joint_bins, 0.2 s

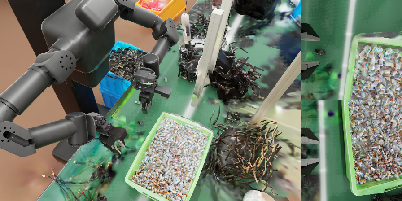R joints -30 -90 78 -145 -104 1 -55, 258 -269 133, 43 0 -90, -9 -99 -5, 29. L joints -52 35 -86 -124 134 0 83, 276 -8 129, 9 -16 -98, 5 -99 16, 40. Camera 592 -646 1133, -25 55 -79, 91 42 0

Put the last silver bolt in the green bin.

128 128 128 128 128 128 128 69 137 137 123 118 119 118 130 97
